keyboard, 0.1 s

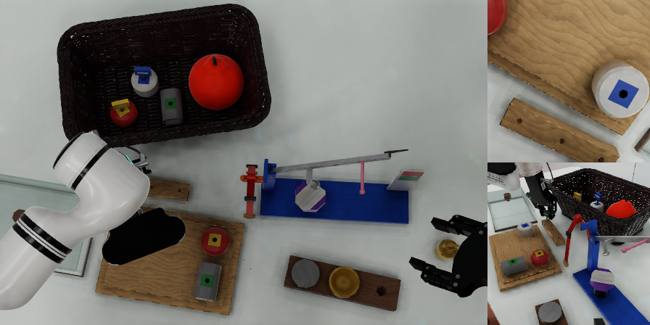R 231 853 154, -65 64 40, 53 0 85, 51. L -178 981 278, -10 96 26, -93 0 -36, 24. Camera 1025, 0 96 29, 100 0 0

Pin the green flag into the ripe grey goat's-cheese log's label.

L> a1 r3 w1 x24
